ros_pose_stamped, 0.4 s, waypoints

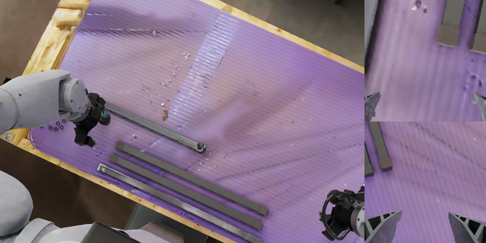R 274 -322 188, 8 25 -97, 95 -31 0, 41. L 211 303 43, -6 -23 -97, -97 -23 12, 83. Camera 130 -3 1247, 17 8 -98, 43 -90 0
right_pose: {position: {x: 0.2741, y: -0.3224, z: 0.1884}, orientation: {x: -0.802, y: -0.582, z: -0.107, w: 0.076}}
right_gripper: {position: 0.0411}
left_pose: {position: {x: 0.2105, y: 0.3026, z: 0.0431}, orientation: {x: 0.783, y: -0.610, z: 0.045, w: 0.110}}
left_gripper: {position: 0.0826}

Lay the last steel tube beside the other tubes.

right_pose: {position: {x: 0.2744, y: -0.3225, z: 0.1886}, orientation: {x: -0.802, y: -0.583, z: -0.107, w: 0.076}}
right_gripper: {position: 0.0416}
left_pose: {position: {x: 0.2899, y: 0.2444, z: 0.0437}, orientation: {x: 0.711, y: -0.702, z: 0.022, w: 0.024}}
